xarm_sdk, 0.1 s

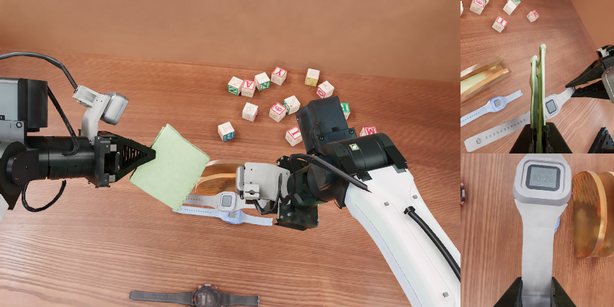R 305 -69 188, 9 44 -89, 99 4 12, 16. L 323 127 283, 39 -79 -48, -49 -62 62, 5. Camera 40 -17 805, 50 3 -87, 10 -99 2
right.set_servo_cartesian([305.2, -68.9, 187.8, 172.1, -25.5, 95.8])
right.set_gripper_position(153)
left.set_servo_cartesian([323.1, 126.8, 282.8, 127.9, -38.4, 0.3])
left.set_gripper_position(48)

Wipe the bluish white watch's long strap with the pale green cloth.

right.set_servo_cartesian([305.3, -69.2, 188.1, 172.1, -25.5, 95.8])
right.set_gripper_position(0)
left.set_servo_cartesian([315.2, 97.1, 272.5, 128.7, -33.3, 2.5])
left.set_gripper_position(0)
